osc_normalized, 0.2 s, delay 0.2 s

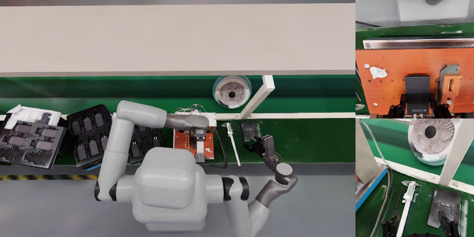R 263 -438 153, 76 32 -57, 38 -93 -1, 70. L 265 -137 135, 0 0 -100, 1 100 0, 41. Camera -7 -34 1206, 36 1 -93, 0 -100 -1

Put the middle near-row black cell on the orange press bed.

[0.000, 0.000, 0.000, 0.000, 0.000, 0.000, -1.00, 0.023, 0.000, -0.013, 0.000, 0.000, 0.000, 0.13]
